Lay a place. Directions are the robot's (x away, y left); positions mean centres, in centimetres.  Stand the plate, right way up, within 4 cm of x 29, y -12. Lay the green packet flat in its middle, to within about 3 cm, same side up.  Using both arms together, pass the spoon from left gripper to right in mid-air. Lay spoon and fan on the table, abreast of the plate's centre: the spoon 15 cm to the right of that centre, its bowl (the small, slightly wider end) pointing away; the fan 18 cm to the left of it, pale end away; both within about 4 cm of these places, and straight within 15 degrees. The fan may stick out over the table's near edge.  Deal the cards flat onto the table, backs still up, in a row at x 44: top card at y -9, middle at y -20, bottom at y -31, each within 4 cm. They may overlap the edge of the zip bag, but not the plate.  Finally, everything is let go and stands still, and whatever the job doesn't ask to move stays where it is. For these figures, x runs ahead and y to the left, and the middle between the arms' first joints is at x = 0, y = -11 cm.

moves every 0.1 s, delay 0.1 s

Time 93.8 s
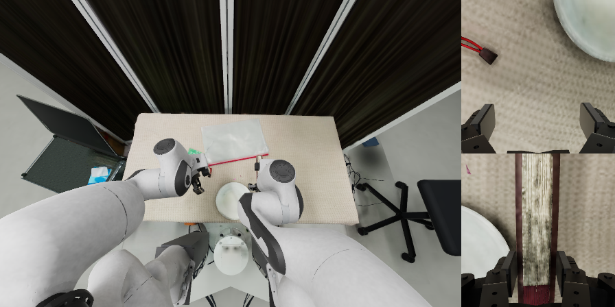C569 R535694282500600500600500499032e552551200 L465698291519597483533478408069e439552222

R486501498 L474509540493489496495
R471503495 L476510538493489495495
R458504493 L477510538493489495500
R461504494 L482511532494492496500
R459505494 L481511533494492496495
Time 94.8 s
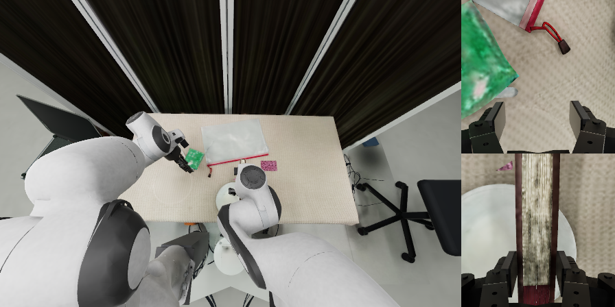C569 R513695277500600499600500500032e549552203 L449697311537589474555457429054e446559242

R453508497 L479513537494489494500
R460508498 L483513532495491495500
R458508499 L482514533495490495495
R456508499 L482514535494489495495
R451508499 L480514538493487494500
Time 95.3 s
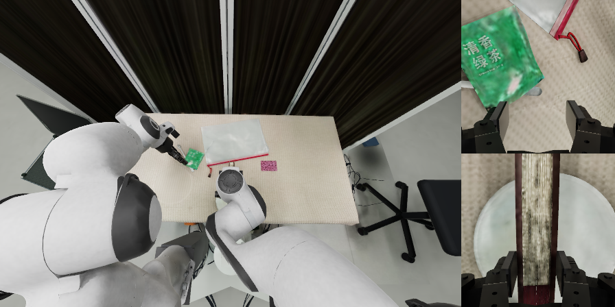C569 R499696274502600499600498500032e549552210 L443696320545585473560448439046e446565251

R459508500501501503490 L484515533494490496500
R456508499500501503490 L483516533494490495495
R453508498500502503490 L484516535494489495495
R447508495500502503490 L482516538493487494500
R454507494499501503490 L485516533495489495500
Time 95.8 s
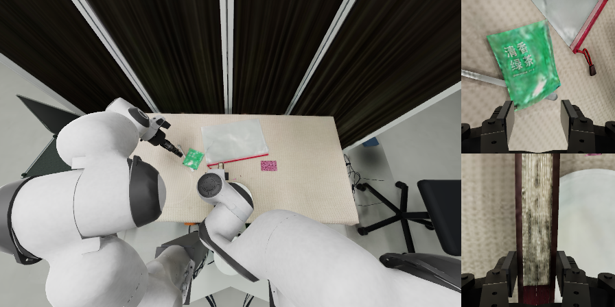C569 R485697273502600500600498500032e549554221 L435696329553580473565441453040e444572260

R454509493 L484517535494489494496
R455511494 L484517537493487493500
R453512495 L483517540493486492500
R456520493 L487519533495490494500
R461528492 L493520524497494495500
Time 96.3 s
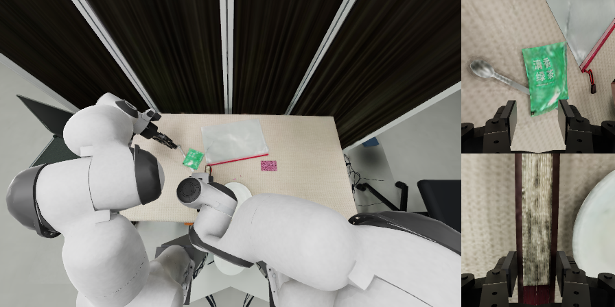C569 R470700270500600500600500500032e546558232 L428695338561575475568434468036e440579267

R471534492 L500519516499497496500
R477537493 L505517513500498497500
R483530496 L506515511501499497500
R486523499 L505514510501499497500
R487516501501501503490 L504515509501499497500
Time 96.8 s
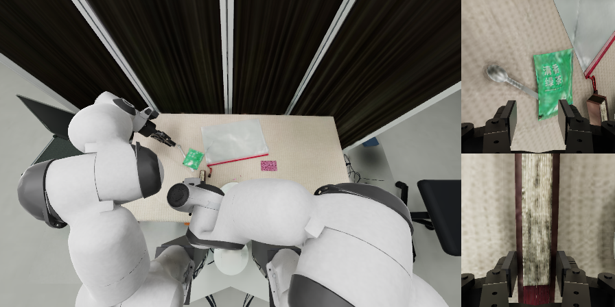C569 R465710267503600498600497500032e540564241 L427696340562575475568433469036e438582270

R488513501502501504490 L503515509501498497500
R488509500502501504490 L503515509501498497500
R489507499501500504490 L503515509501498497500
R489506499501500504514 L503515509501498497500
R489506499501500504508 L503515509501498497500
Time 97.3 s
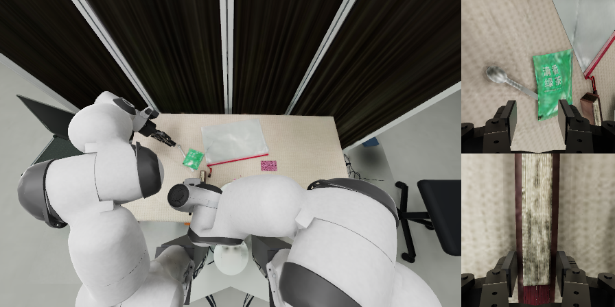C569 R464712267503600499600497499032e539566243 L427696340562574475568433470036e438582270

R489506499501500504517 L502514507
R489506499501500504510 L500511505
R490505499500500504516 L499507504
R490505499500500504510 L499502503
R490492503500500504508 L500500503
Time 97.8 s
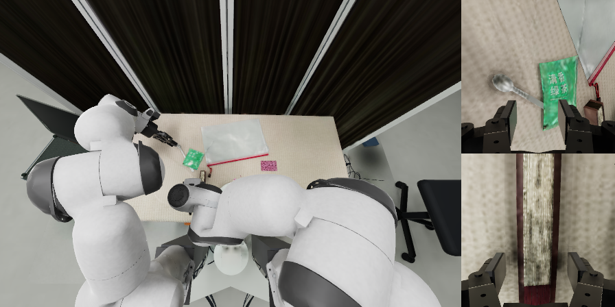C569 R464712267503600499600497499059e539566243 L428700342564573476567432471036e437585272

R490478507500500504500 L500499502
R490465512500501503500
R493455516
R497462513
R492474520501502501493 L509502502
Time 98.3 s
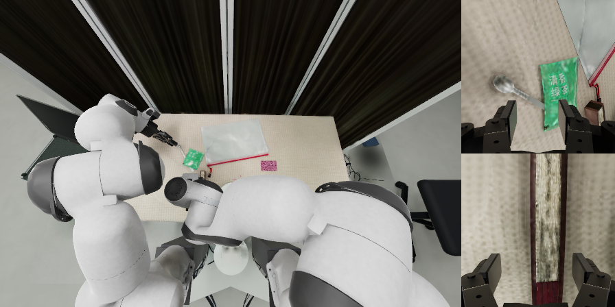C569 R461702272500600499600499497060e542564241 L428700342564573476567432471036e437585272

R487486527501505502493 L517504504
R485494526500506502495 L519504504
R481503532499509502492 L521506504
R477510535498511502492 L521507505
R475514533498510502494 L520507505
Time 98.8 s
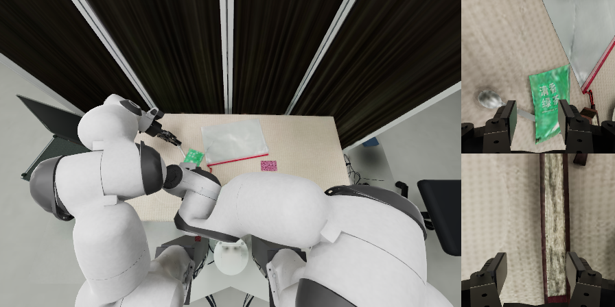C569 R458697283499600501600501490044e542564241 L435700343566571476565430470036e438585273

R472517535498511502492 L521509505500499503500
R470518538498511502492 L523509504500499503500
R472517536499510502495 L521509503500499503500
R471517539500511502492 L521510504500498503500
R471517539500511501492 L521510503500498504500
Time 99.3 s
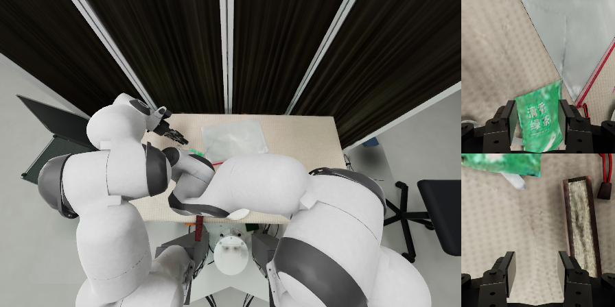C569 R451701296497600499597503478036e538571250 L443702345566571475564430469036e441586273

R472517537500510501492 L519509503500498504500
R478514528501507501500 L514508501500498503500
R480514524501507501492 L512507501500498503500
R483512522501506500492 L509507501500498503500
R484511521501506500495 L508507501500498503500
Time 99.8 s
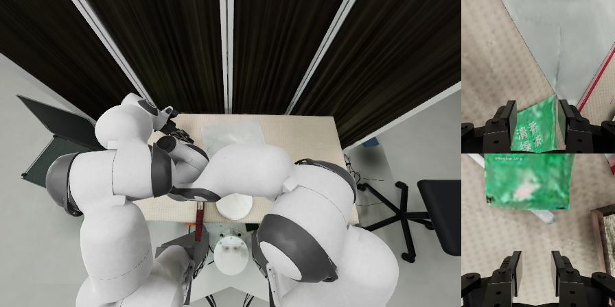C569 R446703305495600498595504469022e535578256 L449703346566571475564430469036e443586273

R485510520501505500500 L508506501501498503500
R486509517501505500500 L508506501501498503500
R488509515501504500500 L507506500501498504500
R489509514502504500500 L506506499500498504500
R489509513502504500500 L506506499500498503500
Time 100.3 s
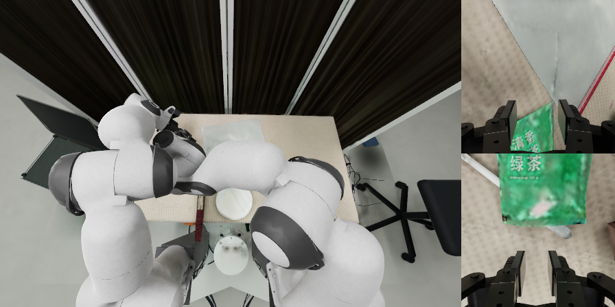C569 R443705310495600498594504465020e533582258 L451704347566571475564430469036e444587273

R489509513501504500500 L506506499500498503500
R491508511501504500500 L505506499500498503500
R492507509501503500500 L503505499500499503500
R494507507 L502505499500499503500
R494506505 L501505499500499504500
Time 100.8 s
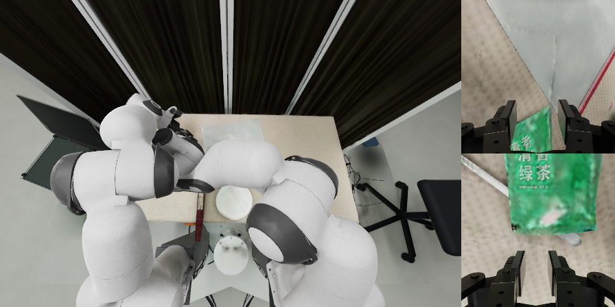C569 R441705312495600498593505463020e532584259 L453704347566571475564430469036e444587273

R495506505 L501505499500498504500
R495506504 L501505499501498504500
R495506504 L500505499501499503500
R495506504 L501504499500499503500
R495506504 L501504498500499503500
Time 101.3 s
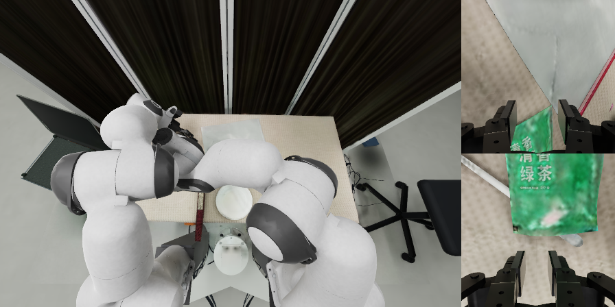C569 R441705313495600498593505463020e531584259 L453704348566571475565430469036e444587273

R495506505 L501504498500499503500
R496506505 L501504498500499503500
R497504504 L501504498500499503500
R499503503 L501504498500499503500
R499502503 L500504498500499503500
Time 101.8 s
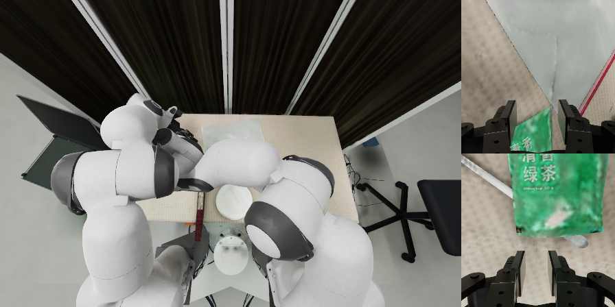C569 R440707313494600499592505461020e531585260 L453705348565572475565430470036e444587273

R499501502 L500502498
R499501502 L499500498
R499501502 L498498499
R499501502 L497497499
R500501502 L497497499
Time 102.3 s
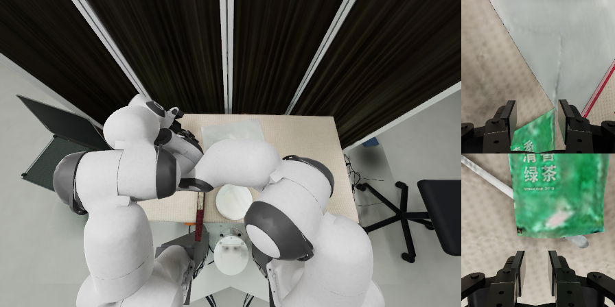C569 R440707313494600499592505461020e531585260 L454706347564573476566431470036e445587273

R500501502 L497497499
L497497499
L497497499
L498497499
L499497499
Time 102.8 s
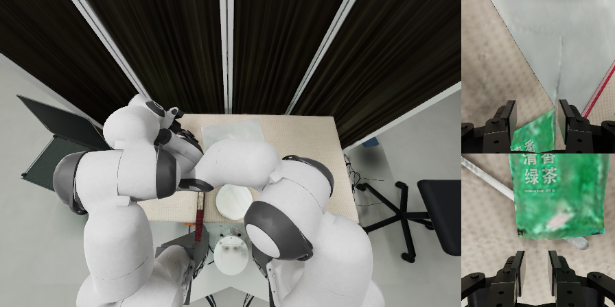C569 R440707313495600499592505461020e531585260 L453706347564573476567432470036e445587273

L500497498
L500498498
L500498498
L500499499
hold
R500505499 L499506497500500500482
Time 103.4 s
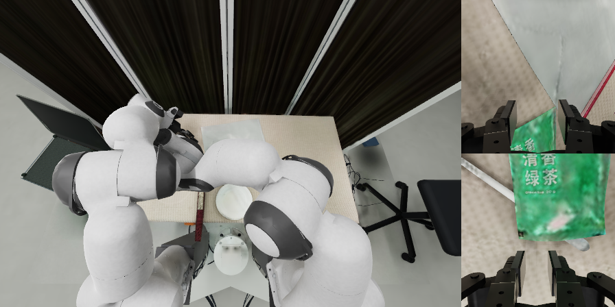C569 R440707314495600500592505461020e531586260 L453706347564573476567432470036e445586273

R500510498500499500500 L498513495500499500482
R500515497 L497519493500499500467
R499517496500498501500 L497524493501498499476
R498516498 L499522495501499499485
R496513499 L500519497502500498494
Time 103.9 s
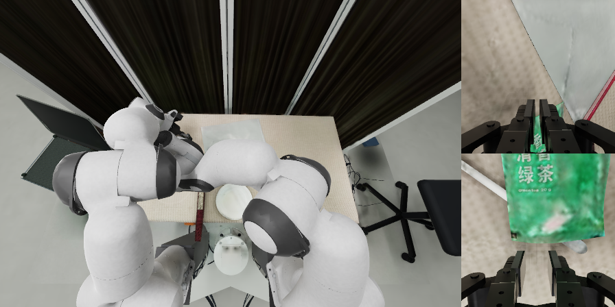C569 R441711312496600498593503462020e530587261 L451710344563574477569432473001e445587273

R496511501 L502516500
R495510502502499502500 L502514501502501498500
R495507503502499502500 L502513502502501498500
R495505503502500503500 L502513501502501498499
R496504504501500503500 L502513501502501498499
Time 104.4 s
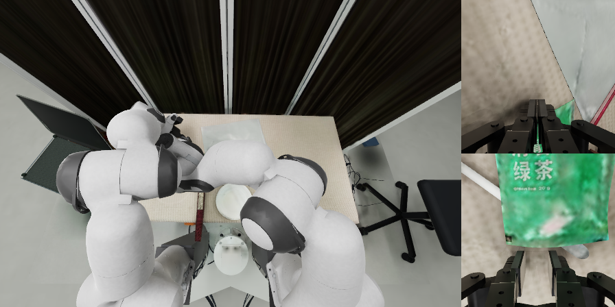C569 R441714312497600499593502463020e529589262 L451713343563574477569433473001e445588274

R496504506501500503500 L502514501502501498499
R497504508501500503500 L501515500502501498499
R498504509501500503500 L501515499502501498499
R499504510 L501516498502501498499
R500504510 L500517497502501498499
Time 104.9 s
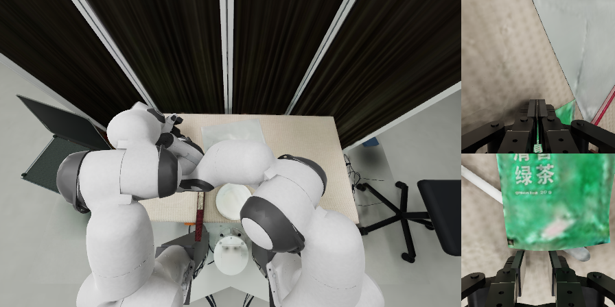C569 R441714313497600499593503462020e529589262 L451713343563574477569432474001e445588274

R500504511 L500517496502501498499
R501503512 L500518495502502498499
R501503512 L500517495502502498499
R502504513 L500517495
R502504514 L499517495
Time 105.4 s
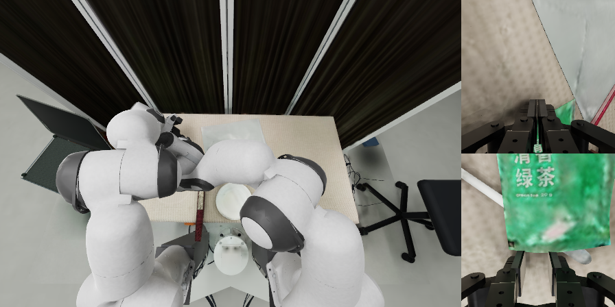C569 R441714313496600499593503462020e529589262 L451713343564573477568432473001e445588274

R502504515 L499516494
R502503515 L499514494
R502502514 L499512494
R502502514 L499509494
R502501514 L499507494
R502498514 L500504495
R502494514 L500501495
R502491514 L500498495
R503488512 L500495494
R503479511 L501487493
R504470509 L501479492
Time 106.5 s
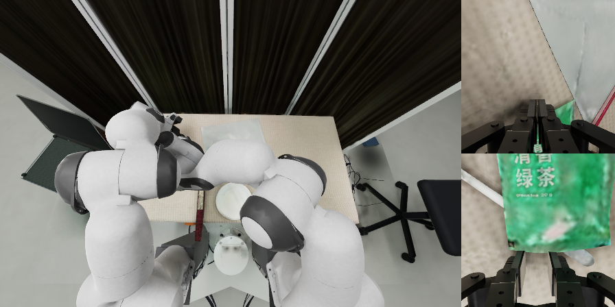C569 R440713315496600500592504462020e530589262 L451712344564574479569433472001e445586273

R504462507 L501472490
R504457505 L500467488
R505464503 L499475486498502499499
R505475501 L499484485497502499499
R506485500 L500493484496503499499
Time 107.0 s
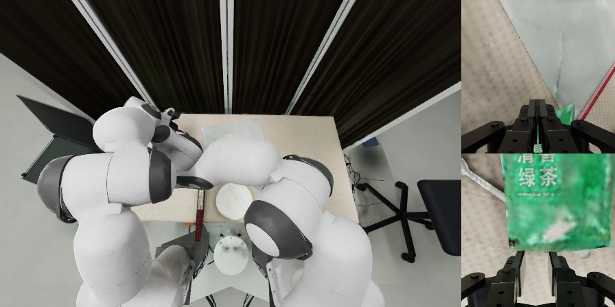C569 R440703317496600501592504461020e531585260 L451702346565574482568433470001e444582270

R506491500499498501500 L500499484496503499499
R506493500499498501500 L500501484495503499499
R506492500499498502500 L500501485496503499499
R506492501499498502500 L500500485496503499499
R506492501499498502500 L500500485496503499499
R506492501499498502500 L500500486496503499499
R506492501499498502500 L500500486496503499499
R506492501499498502500 L500500486496503499499
R506492501 L500500486496503499499
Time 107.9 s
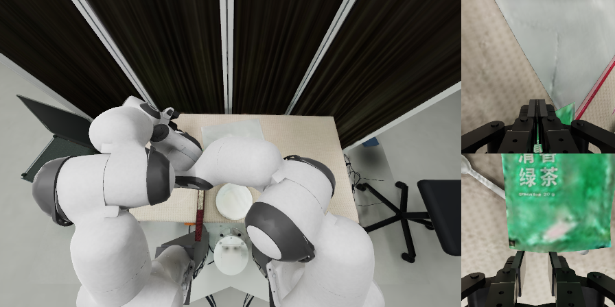C569 R440703316495600500592504462020e531584260 L451702346565574482568433471001e444581269

R506493501 L499500486496503499499
R504495502 L499500486496503500499
R503497502 L498500487496503500499
R502498503 L498500487496503500499
R502498503 L498500487497503499499
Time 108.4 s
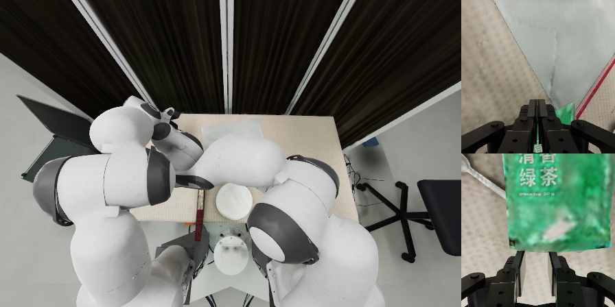C569 R441702316495600499593504463020e532583259 L451702345564574481568433471001e445580269

R502498503 L498500488497503499499
R510494496501498501500 L504495481497501499499
R517489489501497501500 L510490474497500499499
R526485481501495501500 L517487466497498499499
R532483477501494501500 L522486462498496500499
R537486473502493501500 L526488459498494500499
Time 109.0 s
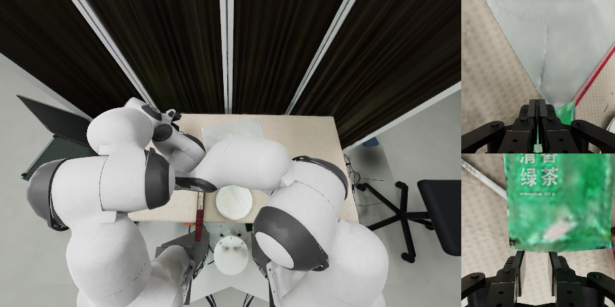C569 R445699311496600498594503467020e535578256 L455700340565573481568432473001e446577265

R540489471502493501500 L528492457499493500499
R534493477502495502500 L523495462499494499499
R534495476503495502500 L524498461499494499499
R535496476503495502500 L525499461499494499499
R533496478503495502500 L523500464500494499499
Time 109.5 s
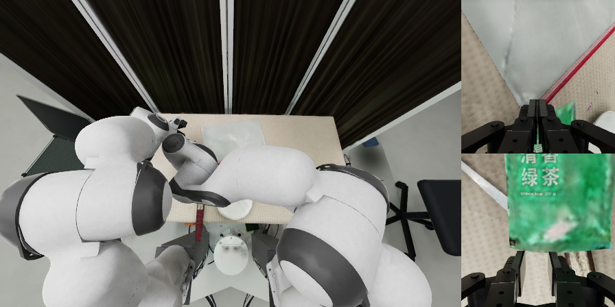C569 R457697299496600497597503474020e542569249 L464699329566574485571433479001e448569256

R535496477503495502500 L526500462500494499499
R537495476503494502500 L527499461500494499499
R534494479503495502500 L525499464500494499499
R535494478503495502500 L527499463500494499499
R537494477504495501500 L528499462500494499499
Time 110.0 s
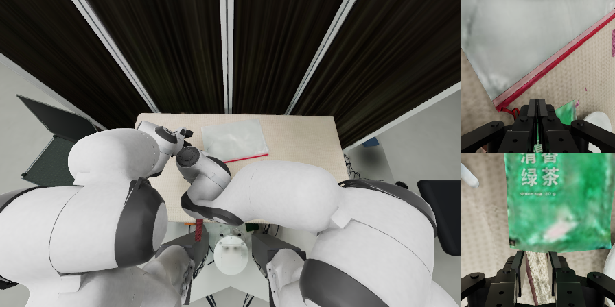C569 R467698289496600496598503481020e546563241 L473699320567573489572432483001e449564249

R533494480504495501500 L526498465500494499499
R534495479504495501500 L527498464500494500499
R535494478504495502500 L528498463500494500499
R532494482504495502500 L526498467500495500499
R535494481505495502500 L528497466500494499499
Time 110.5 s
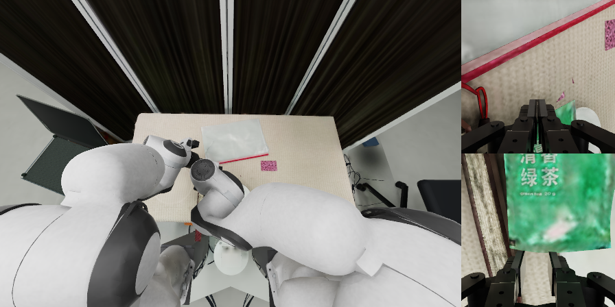C569 R479698278496600494599504488020e549557230 L482700309568574494573432489001e449560242

R536495480506494501500 L530497465500494499499
R533495483506495501500 L527497468501495499499
R534496481506495501500 L529497466501495499499
R535496480507495501500 L530498465502495499499
R529496486507496501500 L526497471502497499499
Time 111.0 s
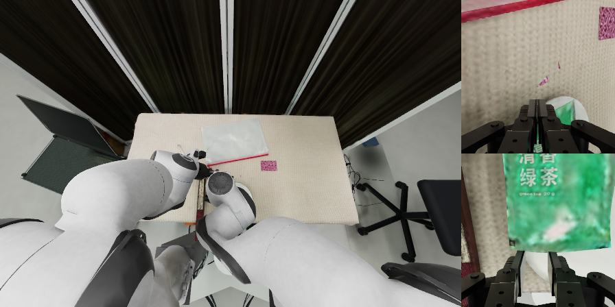C569 R492699266495600492600505495020e548553214 L492701297568573500573432497001e450557235

R526501487507496500500 L525502472
R524505488507497500500 L524507474502499499499
R520511492506499501500 L521514477
R516515495505500501500 L519519480
R509517501505500502500 L514522486
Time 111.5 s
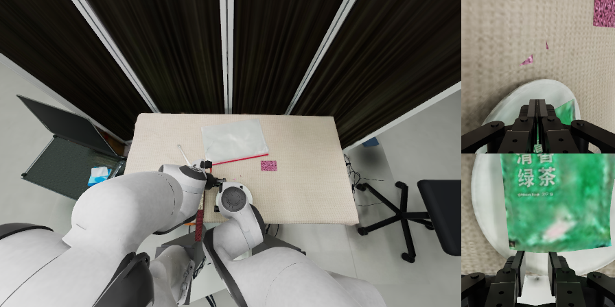C569 R501702258497600494600503499020e548552205 L499703289569573503573431499001e452556233

R502517505504501503500 L510524490
R497513508504501503500 L507520493500503501499
R495508509503502502500 L507515496500503501499
R494506506503502502500 L508507501500503500499
R494506502503503502500 L509500506501503500499
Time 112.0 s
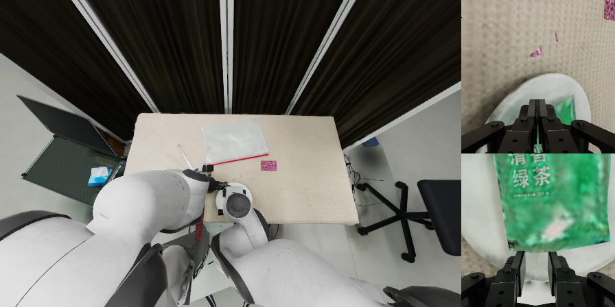C569 R503707257497600495600503501020e548552210 L499708287568573503573432500001e455558235

R494503497503503502500 L509498510501503500499
R494501493503503502500 L509497513501503500499
R494490490502502502500 L508487516
R495479487 L508476519
R497469486 L508466522
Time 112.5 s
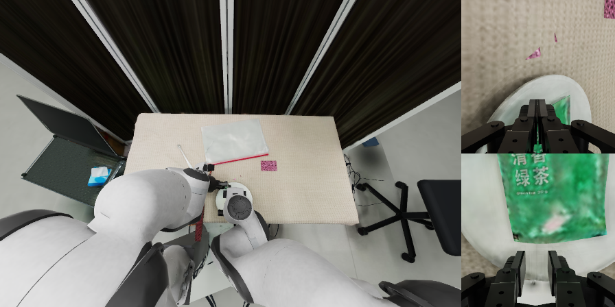C569 R502707256494600496600506498020e548552207 L500707288568574501574433498001e454557234

R499462486503499499500 L506459524
R508465503499503500500 L493467527501496503514
R517472519495507501500 L480478529499492508500
R521480527492509503500 L474488528498491510500
R521486533489511504500 L469494527498490512496
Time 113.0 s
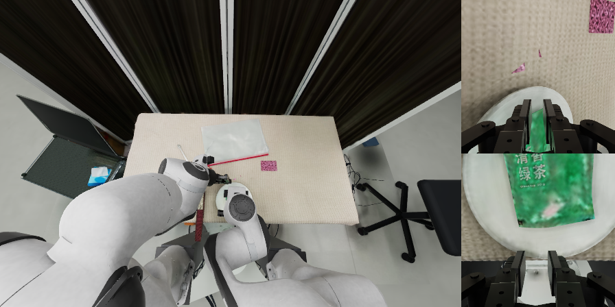C569 R504697256494600495600506495020e550552191 L498699294564577502577436502014e450555229

R518489536487512505500 L467497528497490512494
R515491534487511504500 L470497527497490512500
R513492536486511504500 L469496529497489512506
R512492537485511505500 L468496531498489513505
R510494535485510504500 L471495531498490512500
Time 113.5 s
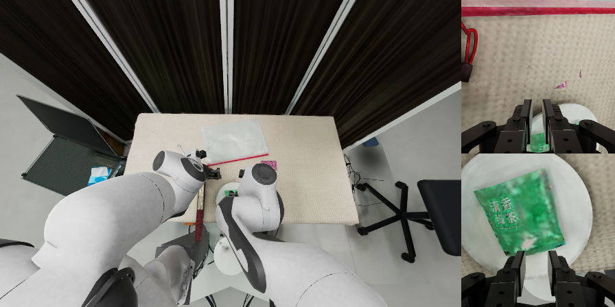C569 R514691271486598484597510476020e551552199 L484700300548588504586452516014e448554228

R510494537485510505500 L470496532498489512505
R509494539484511505500 L468496532498489512505
R507495537485511504500 L470497531498489512500
R506495540484512503506 L468498532498489513505
R504495542484512503506 L467500533497489514505
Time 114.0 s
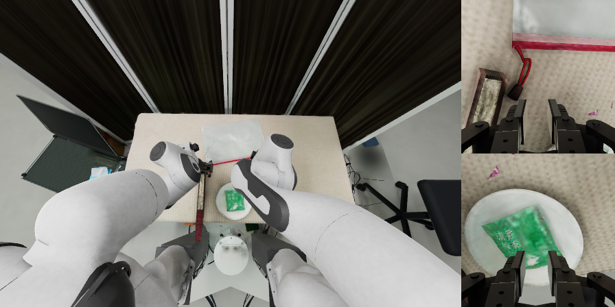C569 R520687285476593472592513462022e555552214 L472699306533594505590467529020e447554229

R502496540484512503500 L469501532497490513500
R502496543484512503500 L467503533497489513505
R502496545483512503500 L465504533497489514505
R501496543484512502500 L467504532497489514500
R500497545484512502510 L465506533497489514500
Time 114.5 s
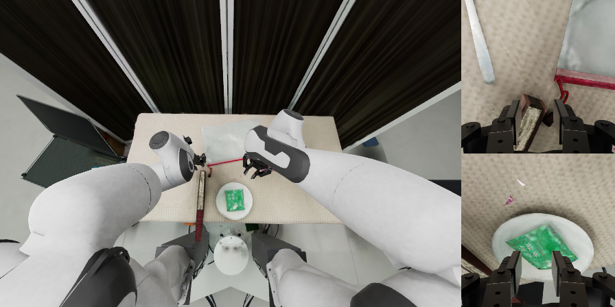C569 R522683300465586463584511447027e562555229 L460699313516599503589484542029e447555232

R500497546484512502510 L465507534497490514500
R499498544484511502507 L466508533496491513500
R499501532487508501500 L476507527496494510500
R499503527489506500505 L479509525497496507505
R498503522490505499505 L482511523498497504505
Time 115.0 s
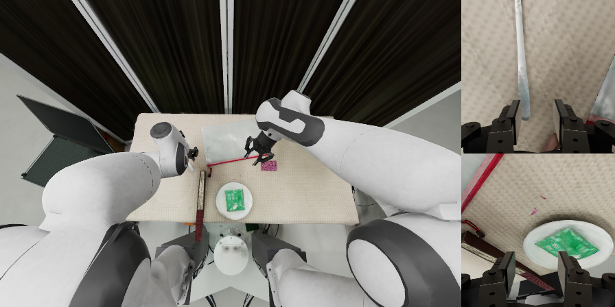C569 R523680314456579458576508436036e567561242 L449701320504600502586496551030e449557237

R498502520490505499506 L482512521498498503500
R499501519491504499500 L483511520498499502500
R500502517492504499500 L484510520
R500503514492503498500 L487508519
R499504512492503498500 L489507518499500500500
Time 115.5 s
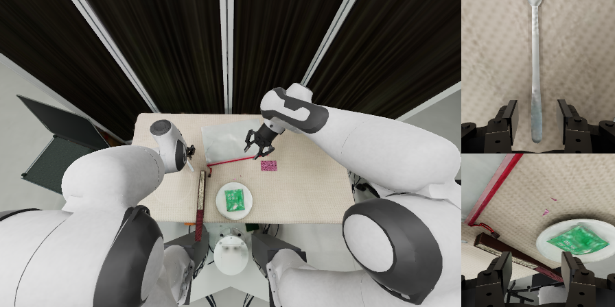C569 R523678320452576456572506431042e570565248 L443704323500600501585499553034e451560241

R499504510493503498500 L491507517
R499504510493502498500 L492507517
R499504509493502498500 L493507516
R499505507494502498500 L495505515
R499506505495501498500 L498504514
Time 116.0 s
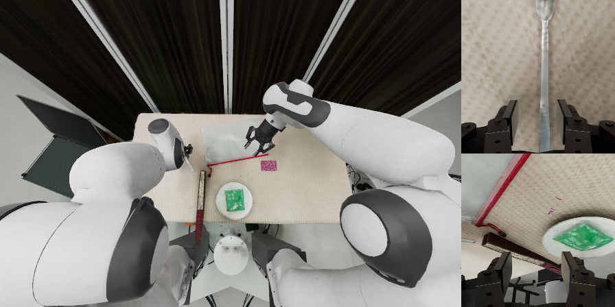C569 R523677324450574454570504429042e571567251 L440706324499600500584500554034e452561244

R499506502495501498500 L500503513
R498506501495500498500 L501503513
R498505500496500497500 L501502512
R498505500496500497500 L500502510
R498505500496500497500 L500502508
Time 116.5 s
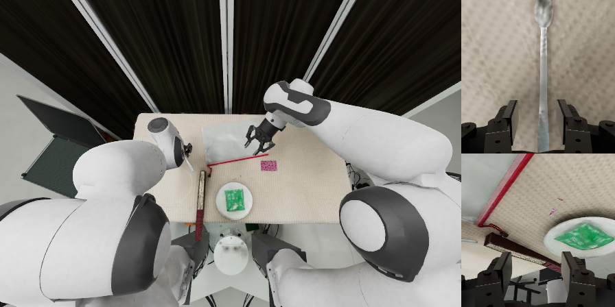C569 R523678324450573454570504429042e571568252 L440706326500600501585500553034e452562245

R498505500496500497500 L500502507
R498505500496500497500 L501502507
R498505500496500497500 L500502506
R498505500496500497500 L500501504
R498506500497500498500 L500501502
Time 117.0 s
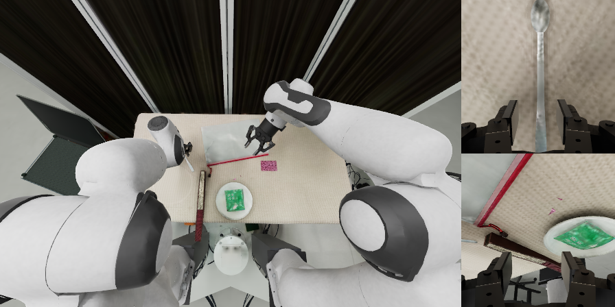C569 R524678324450573453570502429042e571568253 L440707327500600500585500553034e452562246

R498505501
R498503500
hold
hold
hold
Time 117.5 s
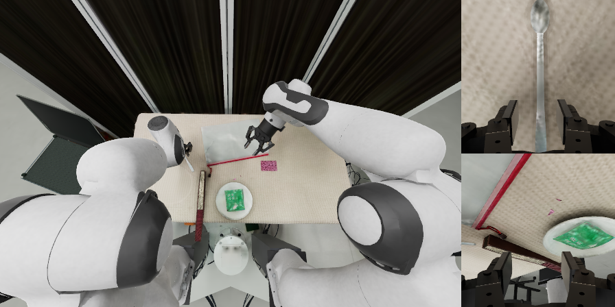C569 R523679324450572452570501428042e571570254 L440707327500600500585500553034e452562246

hold
hold
hold
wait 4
L501507500
L502514500500499501500
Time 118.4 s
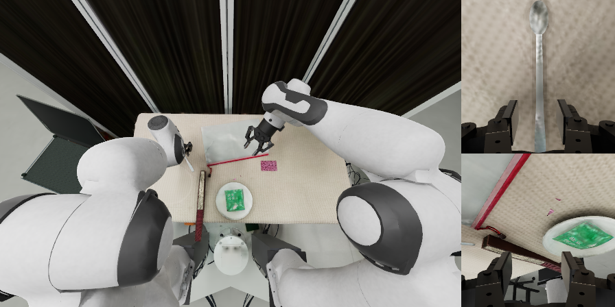C569 R523679324451573452570500429042e571570254 L440707328501600500585499553034e452563247

L502519500500499501492
L501522502501499501492
L500518504502500502495
L497514505502500502500
L497510505503500502500
